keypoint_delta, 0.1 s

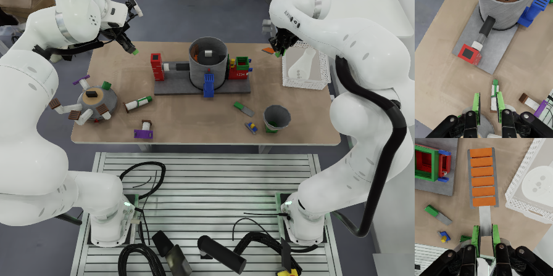R 318 791 765, 3 100 -4, 94 -2 34, 16. L -264 707 696, 29 93 22, 55 3 -83, 22. Camera 1009, 2 91 43, 100 -2 0

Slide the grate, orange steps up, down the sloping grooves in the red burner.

R523503523505499501471502498 L500500500497500504502500496
